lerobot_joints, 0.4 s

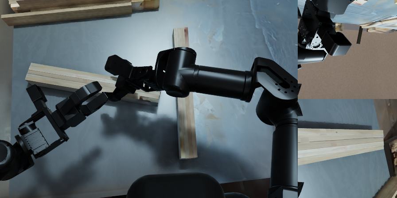R joints -76 -23 92 -92 -75 35 -2, 481 140 95, 27 69 -67, 93 -38 -1, 94. L joints 98 89 76 -133 156 14 -19, 387 114 298, 50 -87 0, 0 0 100, 94. Camera 145 28 1012, 26 -3 -96, -12 -99 0
{"right_j1.pos": -76.3, "right_j2.pos": -22.6, "right_j3.pos": 91.9, "right_j4.pos": -92.4, "right_j5.pos": -74.9, "right_j6.pos": 34.6, "right_j7.pos": -2.4, "right_grip.pos": 100, "left_j1.pos": 98.2, "left_j2.pos": 89.2, "left_j3.pos": 75.9, "left_j4.pos": -133.4, "left_j5.pos": 155.6, "left_j6.pos": 13.7, "left_j7.pos": -19.3, "left_grip.pos": 100}

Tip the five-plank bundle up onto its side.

{"right_j1.pos": -78.4, "right_j2.pos": -20.5, "right_j3.pos": 93.9, "right_j4.pos": -89.2, "right_j5.pos": -71.7, "right_j6.pos": 36.4, "right_j7.pos": 4.6, "right_grip.pos": 100, "left_j1.pos": 98.2, "left_j2.pos": 89.2, "left_j3.pos": 75.9, "left_j4.pos": -133.4, "left_j5.pos": 155.6, "left_j6.pos": 13.7, "left_j7.pos": -19.3, "left_grip.pos": 100}
